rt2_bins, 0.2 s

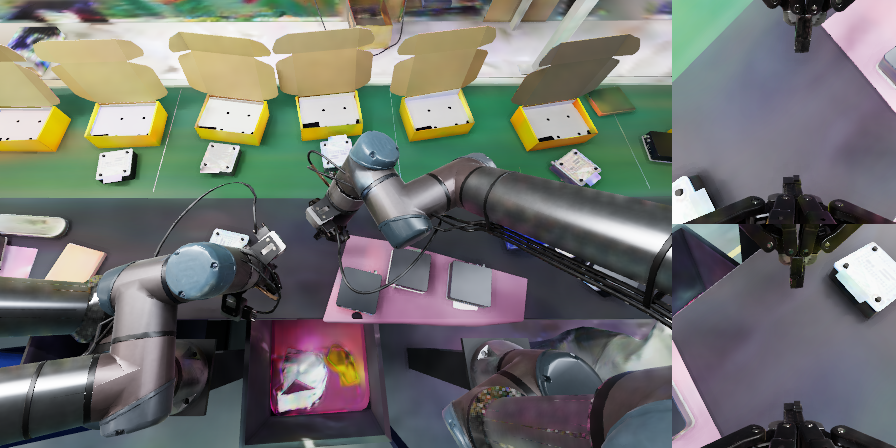R 325 47 87, -13 36 -92, 77 62 13, 0. L 235 163 88, 24 -9 -97, -77 -63 -14, 0. Camera 72 5 750, 39 0 -92, 0 -100 0

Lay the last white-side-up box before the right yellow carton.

0 130 138 128 129 127 135 255 128 135 128 130 126 135 255
